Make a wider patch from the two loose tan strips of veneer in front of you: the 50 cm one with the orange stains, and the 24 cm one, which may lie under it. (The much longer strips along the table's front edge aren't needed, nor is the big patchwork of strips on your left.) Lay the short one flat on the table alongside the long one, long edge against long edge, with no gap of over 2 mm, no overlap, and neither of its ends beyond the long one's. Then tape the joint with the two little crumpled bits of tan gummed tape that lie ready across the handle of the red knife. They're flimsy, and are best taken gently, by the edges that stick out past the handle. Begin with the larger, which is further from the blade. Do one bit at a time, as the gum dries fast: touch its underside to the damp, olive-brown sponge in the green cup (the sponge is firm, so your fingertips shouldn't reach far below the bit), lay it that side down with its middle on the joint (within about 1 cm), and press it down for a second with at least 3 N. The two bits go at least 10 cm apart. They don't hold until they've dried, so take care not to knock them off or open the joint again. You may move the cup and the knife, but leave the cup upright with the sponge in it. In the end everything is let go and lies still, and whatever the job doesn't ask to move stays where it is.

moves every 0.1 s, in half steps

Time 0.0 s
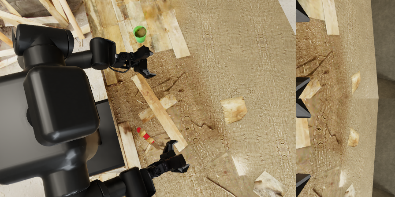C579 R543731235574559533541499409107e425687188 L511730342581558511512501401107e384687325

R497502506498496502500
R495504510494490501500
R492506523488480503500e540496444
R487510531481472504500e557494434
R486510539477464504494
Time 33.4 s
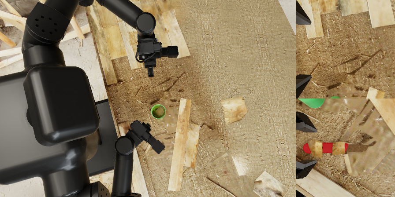C579 R492759258501600500431501427061e469689180 L500733340500600499511499401100e440650386

R494520497500502502500
R494516499
R496514500
R498516500e516498504
R498516500e520498504
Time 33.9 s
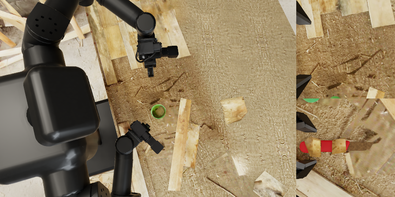C579 R490763258499600501430500428061e469690181 L500733340500600499511499401100e440650386

R502512498
R500506498
hold
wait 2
R500500500500500500495
R500500500500500500495
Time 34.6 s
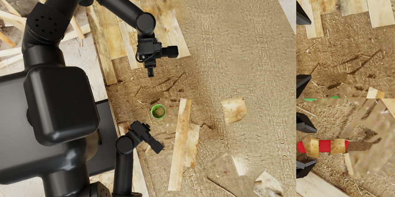C579 R491764257500600500431500428059e470689181 L500733340500600499511499401100e440650386

R500500500500500500495
R500500500500500500495
R500500500500500500495
R500500500500500500495
R500500500500500500495
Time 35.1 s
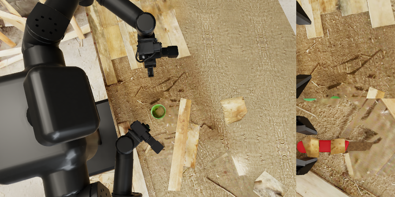C579 R491764257500600500431500428052e470689181 L500733340500600499511499401100e440650386

R500500500500500500495
R500500500500500500495
R500500500500500500495
R500500500500500500495
R500500500500500500495
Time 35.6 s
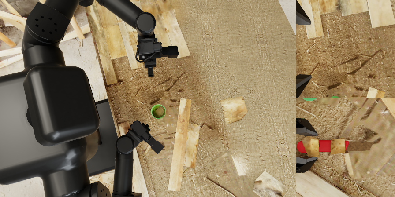C579 R491764257500600500431500428046e470689181 L500733340500600499511499401100e440650386

R500500500500500500495
R500500500500500500495
R500488500500500500508
R500476500
R502460502
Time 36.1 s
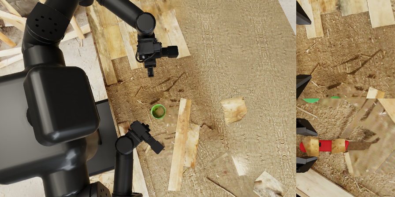C579 R491761257499600500431500428046e473688181 L500733340500600499511499401100e440650386

R502450504
R518430524
R532412542e703430559
R564414561499496492500e682426583
R575426572499496492500e625436589
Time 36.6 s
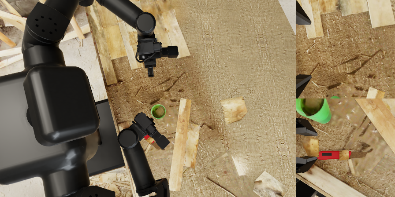C579 R496744266498600499429498429046e499679191 L500733340500600499511499401100e440650386

R566458579503496494500
R565484573503498494500
R550500561
R547500555e525482553
R534506540e524478543
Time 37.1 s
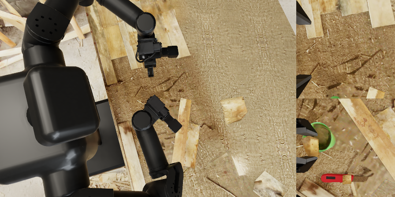C579 R509741282499600500430500428046e509674205 L500733340500600499511499401100e440650386

R529508531
R512514515
R501514506
R498508502e511488507
R496502502e513486507
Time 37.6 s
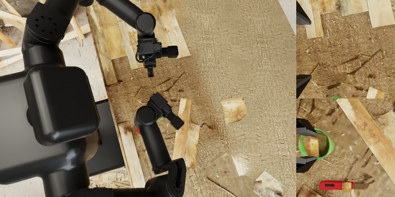C579 R512744284500600500430500429046e511672209 L500733340500600499511499401100e440650386

R504496502
R500498504
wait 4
R500500500
R502502498
R502508498
R502512498e511486507
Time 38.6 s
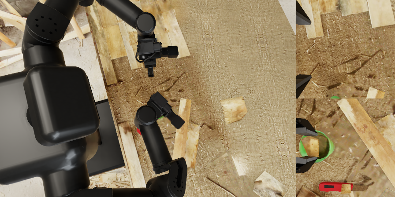C579 R512745284500600500430500428046e511671209 L500733340500600499511499401100e440650386

R500516496e511486509
R506512499
R502514500
R500516498
R498514498
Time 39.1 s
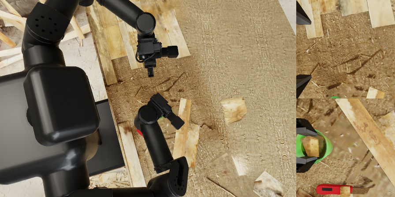C579 R513748284500600500430501428046e512670210 L500733340500600499511499401100e440650386

R498514498
R498516500e503498508
R498512500e503496508
R500504498
hold
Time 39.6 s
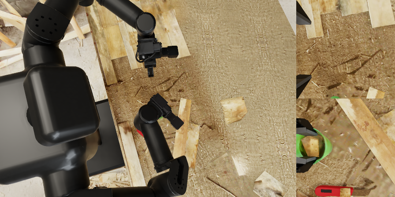C579 R513750284500600500430500428046e512670211 L500733340500600499511499401100e440650386

hold
hold
R500504498
R500506498
R500504500
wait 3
R500492500
R500482500
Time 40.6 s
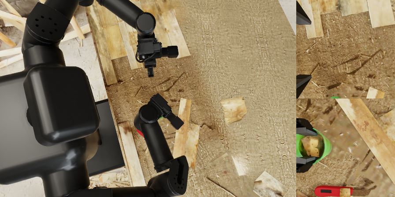C579 R512750284500600500430500428046e513669211 L500733340500600499511499401100e440650386

R500466500
R502454500
R508454499
R513462495
R544476468500494500500
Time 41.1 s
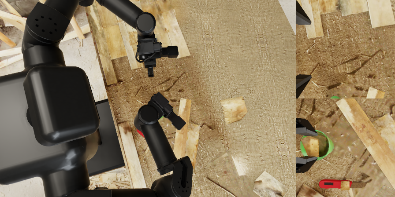C579 R513742283500600500430500428046e515666210 L500733340500600499511499401100e440650386

R572488447500488500500e523460434
R593504433500486498500
R593514435500482496500
R585526434498474498500
R576534442500464498500
